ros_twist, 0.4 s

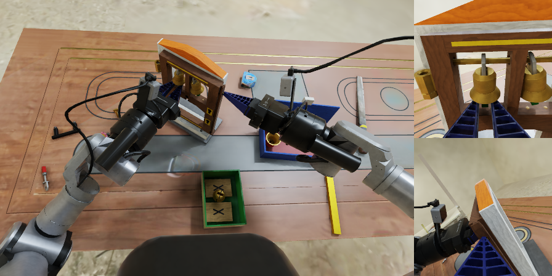R 480 -116 267, 57 82 1, 72 -49 -49, 0. L 559 9 207, 84 -55 -3, -55 -84 -1, 18. Camera 141 -7 723, 43 -10 -90, -5 -99 9

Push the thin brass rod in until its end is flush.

right_twist: {linear: {x: -0.020, y: -0.029, z: -0.007}, angular: {x: 0.00, y: 0.00, z: 0.00}}
right_gripper: {position: 0.000}
left_twist: {linear: {x: -0.090, y: -0.004, z: 0.003}, angular: {x: -0.02, y: -0.02, z: -0.03}}
left_gripper: {position: 0.017}
